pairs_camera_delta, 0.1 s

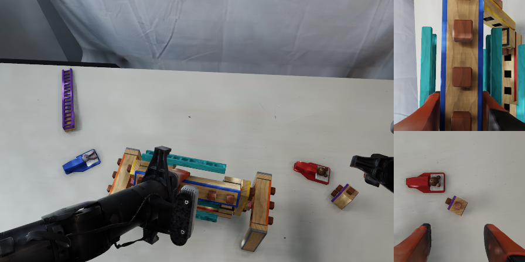R 357 87 587, 14 15 98, 93 31 -18, 44. L -29 99 566, 51 -11 86, -14 97 21, 31. Camera 758, 0 -55 -83

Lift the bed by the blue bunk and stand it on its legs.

R: position x=+0 y=+0 z=+0 rotation rx=+0.1 ry=+0.0 rz=+0.0 grip=+1 | L: position x=+0 y=+0 z=+0 grip=-31
